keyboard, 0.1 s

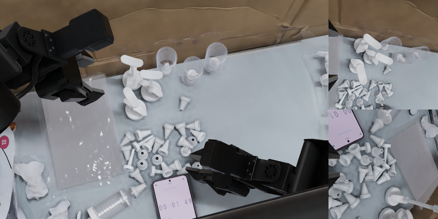R 65 876 93, -64 74 20, 30 0 95, 20. L -127 728 226, 40 91 13, 31 0 -95, 54. Camera 921, 0 97 23, 100 0 0

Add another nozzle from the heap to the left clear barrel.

R> f2 x11
